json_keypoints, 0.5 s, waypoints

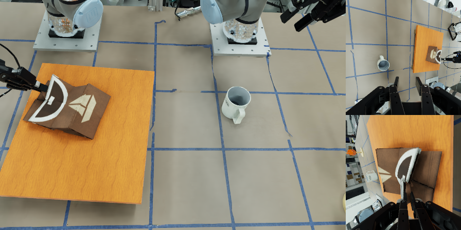R 404 -348 132, 0 75 -66, -17 -65 -74, 11. L 436 294 447, 1 -46 -89, 0 -89 46, 43. Camera 869 5 799, -49 7 -87, 2 100 7
{"right": {"points": [404.2, -438.7, 210.3, 406.8, -338.0, 143.3, 401.4, -358.2, 119.9]}, "left": {"points": [435.4, 348.8, 553.8, 436.0, 266.0, 461.4, 436.0, 322.3, 432.6]}}

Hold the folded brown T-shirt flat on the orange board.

{"right": {"points": [403.3, -441.9, 301.3, 402.9, -348.2, 220.0, 388.8, -399.3, 185.6]}, "left": {"points": [435.5, 349.1, 553.5, 436.2, 266.5, 461.0, 436.0, 322.5, 432.4]}}
